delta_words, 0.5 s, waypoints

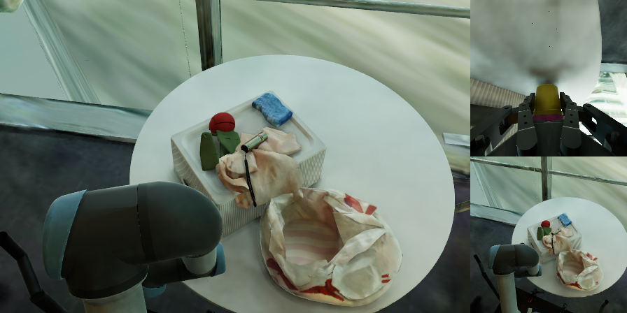R -213 999 589, 1 66 75, -100 0 2, 40. Camera 1034, 0 81 59, 100 0 0

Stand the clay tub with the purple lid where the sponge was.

R right 1 down 3 away 1 tipaway 0 open 26
